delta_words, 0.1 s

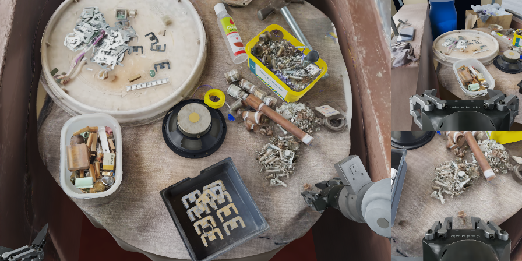R 259 1007 277, -21 91 36, 87 0 50, 37. L -319 829 174, 15 57 81, 98 1 -19, 102. Camera 1024, 0 92 39, 100 0 0

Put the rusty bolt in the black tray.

R down 3 away 2 tipaway 0 close 36
